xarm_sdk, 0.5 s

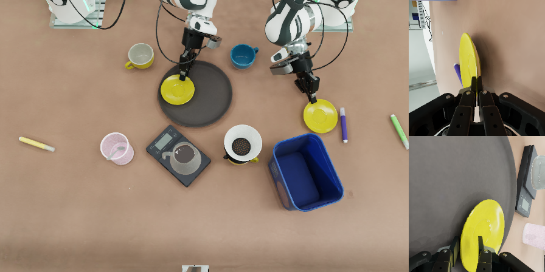R 303 -59 27, 70 -25 -66, 62 -23 75, 30. L 400 412 40, 77 39 -50, -45 -22 -86, 4. Camera 880 28 1038, -32 -1 -95, -1 100 0
right.set_servo_cartesian([303.2, -58.6, 27.4, 131.6, -0.5, 69.8])
right.set_gripper_position(286)
left.set_servo_cartesian([399.9, 412.3, 40.0, -120.2, 0.3, -63.1])
left.set_gripper_position(39)

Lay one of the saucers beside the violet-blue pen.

right.set_servo_cartesian([303.3, -61.5, 29.6, 131.3, 0.0, 70.1])
right.set_gripper_position(288)
left.set_servo_cartesian([398.1, 411.4, 41.0, -119.9, 0.3, -63.3])
left.set_gripper_position(0)
